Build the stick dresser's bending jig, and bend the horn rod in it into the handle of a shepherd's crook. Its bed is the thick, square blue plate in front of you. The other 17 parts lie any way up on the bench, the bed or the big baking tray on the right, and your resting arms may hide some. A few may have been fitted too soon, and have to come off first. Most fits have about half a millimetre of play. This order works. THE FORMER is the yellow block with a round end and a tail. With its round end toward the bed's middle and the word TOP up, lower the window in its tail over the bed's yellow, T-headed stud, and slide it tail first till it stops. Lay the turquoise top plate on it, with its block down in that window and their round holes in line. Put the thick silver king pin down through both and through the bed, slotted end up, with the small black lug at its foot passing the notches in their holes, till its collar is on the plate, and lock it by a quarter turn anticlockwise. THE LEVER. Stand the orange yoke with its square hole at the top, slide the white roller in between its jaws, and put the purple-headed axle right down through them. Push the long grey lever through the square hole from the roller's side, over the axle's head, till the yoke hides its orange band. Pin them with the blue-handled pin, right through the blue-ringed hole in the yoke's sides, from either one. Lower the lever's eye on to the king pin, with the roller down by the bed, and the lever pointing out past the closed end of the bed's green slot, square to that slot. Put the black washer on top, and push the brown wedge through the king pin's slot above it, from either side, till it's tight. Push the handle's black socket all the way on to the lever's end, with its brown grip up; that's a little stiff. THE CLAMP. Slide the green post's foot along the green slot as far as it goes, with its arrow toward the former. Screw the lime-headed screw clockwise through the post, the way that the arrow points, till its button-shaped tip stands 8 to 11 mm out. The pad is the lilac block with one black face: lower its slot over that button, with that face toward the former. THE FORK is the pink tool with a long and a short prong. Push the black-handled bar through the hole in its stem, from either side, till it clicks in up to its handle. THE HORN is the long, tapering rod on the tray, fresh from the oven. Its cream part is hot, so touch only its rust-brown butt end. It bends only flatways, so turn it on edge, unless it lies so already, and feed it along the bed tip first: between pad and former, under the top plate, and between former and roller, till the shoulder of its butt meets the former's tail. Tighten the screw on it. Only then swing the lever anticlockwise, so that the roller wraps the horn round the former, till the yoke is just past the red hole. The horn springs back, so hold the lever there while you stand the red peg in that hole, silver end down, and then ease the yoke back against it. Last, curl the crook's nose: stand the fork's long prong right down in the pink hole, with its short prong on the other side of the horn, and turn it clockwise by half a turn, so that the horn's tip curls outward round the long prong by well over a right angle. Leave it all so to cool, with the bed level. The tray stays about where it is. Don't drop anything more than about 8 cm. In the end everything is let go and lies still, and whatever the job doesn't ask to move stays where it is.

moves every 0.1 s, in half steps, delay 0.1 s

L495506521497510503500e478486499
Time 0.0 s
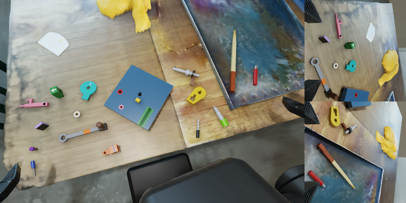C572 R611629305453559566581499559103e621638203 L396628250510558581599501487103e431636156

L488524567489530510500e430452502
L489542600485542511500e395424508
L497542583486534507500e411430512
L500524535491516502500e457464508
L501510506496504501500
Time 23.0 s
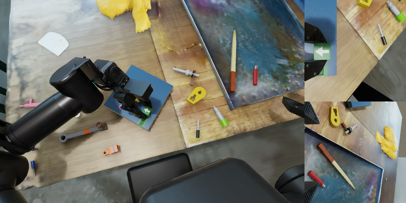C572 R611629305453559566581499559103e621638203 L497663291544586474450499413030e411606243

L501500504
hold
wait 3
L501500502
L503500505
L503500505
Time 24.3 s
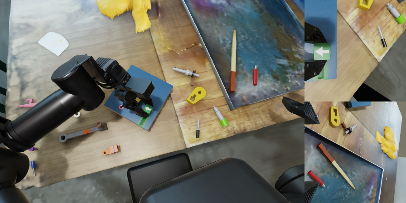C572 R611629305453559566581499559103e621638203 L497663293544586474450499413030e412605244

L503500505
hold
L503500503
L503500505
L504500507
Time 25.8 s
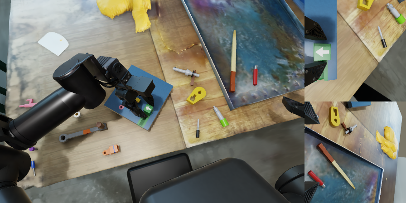C572 R611629305453559566581499559103e621638203 L498663293544586473450498414050e413605245

hold
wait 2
L500492500
L500484500
L500462500
L500448500
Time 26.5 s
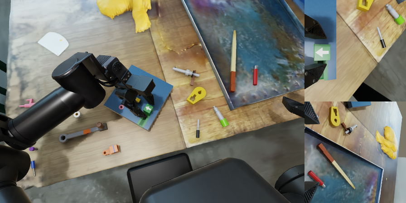C572 R611629305453559566581499559103e621638203 L498660293544586473450498414050e413604246

L500440502
L498440500
L498462500
L500486502
hold
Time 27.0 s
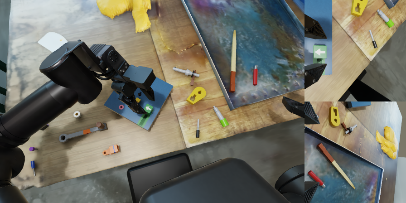C572 R611629305453559566581499559103e622637203 L498650293544586473450499414050e412600247

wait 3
R502500500499500498500e504496499
R512500503498498491500e517486498
R522498503496494481500e533470498
R531496507495490470500e550452497
R536494513493486461500e563434502
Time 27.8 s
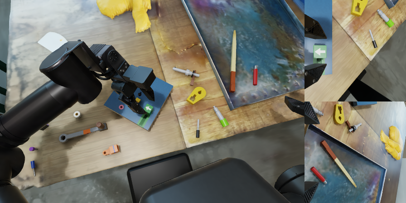C572 R614628306458566563578490562103e628631204 L498650293544586473450498414050e412600247

R539494517490480455500e570418510
R533492524489474450500e573404521
R521492534488468448500e572392535
R506496543486464445500e565384554
R486502550484456445500e557382573
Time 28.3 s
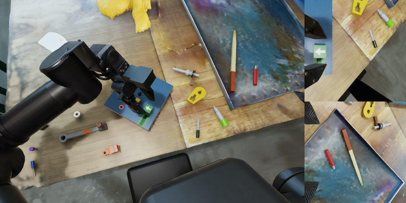C572 R620625314478585548550467580103e643609212 L498650293544586473450498414050e412600247

R464512555484450447500e543386590
R444526557483444451500e526396607
R420544551479440456500e509412619
R401562545480438461500e492430630
R386578533479436466500e475450632
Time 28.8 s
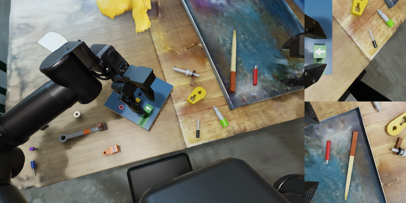C572 R604632328497595530490470595103e648587237 L498650293544586473450498414050e412600247

R373590516477436474500e463472631
R369598498478438480500e453492623
R369600482478442487500e445510611
R374600467478446491500e442524599
R385592457481454495500e444532583
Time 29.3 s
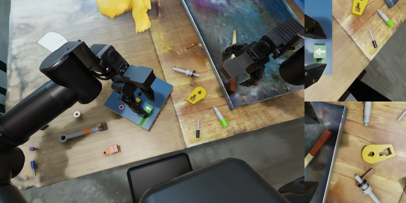C572 R571655327501599512439491579103e639583265 L498650293544586473450498414050e412600247

R398580452482460498500e448534566
R416564454486468499500e455532551
R438546465490476500500e465526535
R464526477494486501500e479518520
R485510492e492508506
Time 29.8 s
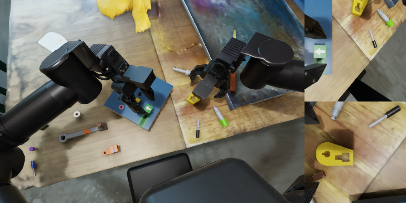C572 R553669317500600501421499561103e629589277 L498650293544586473450498414050e412600247

R496502499
hold
hold
hold
R500508502500500500479
R500514500500500500479
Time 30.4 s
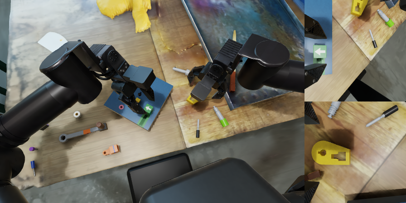C572 R552669317500600501421499561101e628590278 L498650293544586473450498414050e412600247

R500518498500500500482
R501520496498500500491
R500514498
R500512498
R500512498
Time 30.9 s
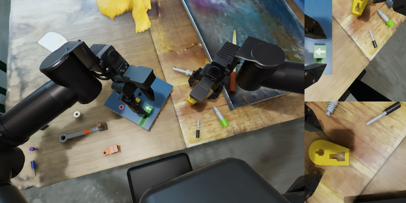C572 R552672317500600501421500561082e628591278 L498650293544586473450498414050e412600247

R500514498
R500512498
R500512498
R500512498
R500510498
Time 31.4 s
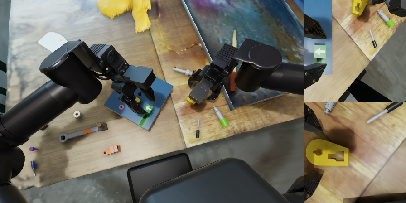C572 R552675317500600501421500561082e627592278 L498650293544586473450498414050e412600247

R500510498
R500508498
R501508496
R500508498
R500508498
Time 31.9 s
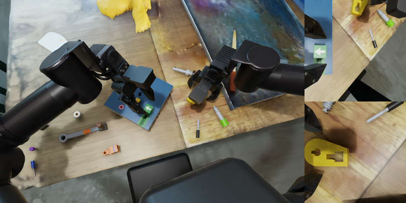C572 R552676317500600501421500561082e627592279 L498650293544586473450498414050e412600247

R500508498
R499506498
R500506498
R500506498
R500508498
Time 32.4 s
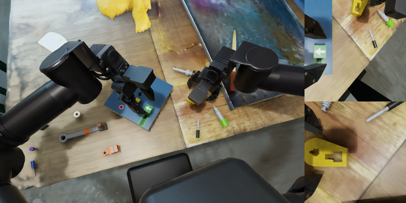C572 R552678317500600501421500561082e627593279 L498650293544586473450498414050e412600247

R500508498
R500506498
R500506498
R500508500
R502506500
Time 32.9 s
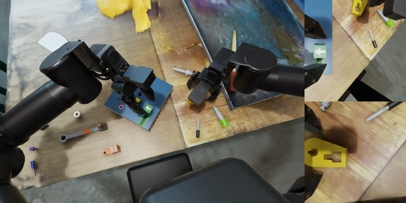C572 R552679317500600501421500561082e627593279 L498650293544586473450498414050e412600247

hold
hold
hold
R500502498500500500460
R500502498500500500460
R500500498500500500460
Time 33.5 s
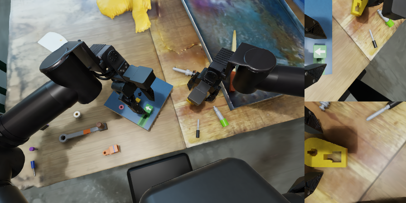C572 R552679317500600501421500561057e627593279 L498650293544586473450498414050e412600247

R500500500500500500460
R500500500500500500460
R500500500500500500460
R500500500500500500460
hold
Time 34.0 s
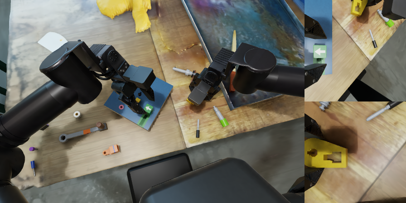C572 R552679317500600501421500561056e627593279 L498650293544586473450498414050e412600247

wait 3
R500492500
R500484500
R498458500
R498434501
R494424507
R496424507
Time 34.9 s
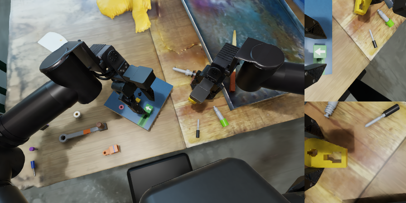C572 R553669316501600500421501561056e628590278 L498650293544586473450498414050e412600247

R497424505
R497424505
R497424505
R497424505
R496452507
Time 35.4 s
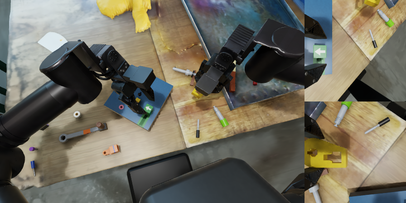C572 R553652316501600500421501561056e629585277 L498650293544586473450498414050e412600247

R497480505
R498496500
R498496500
R498496500
R498496501
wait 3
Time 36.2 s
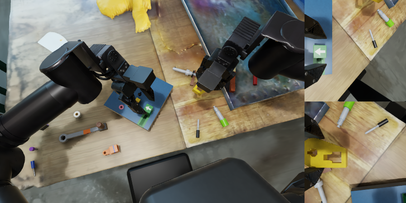C572 R552649317500600501421500561056e629584278 L498650293544586473450498414050e411598245

hold
L489502502500496502500e493494494
L465506510499488504500e479476483
L427510522501474506500e459454464
L386510533502458509500e442436441
L352506537502446509500e435426419
L329500536503434505500e435426399
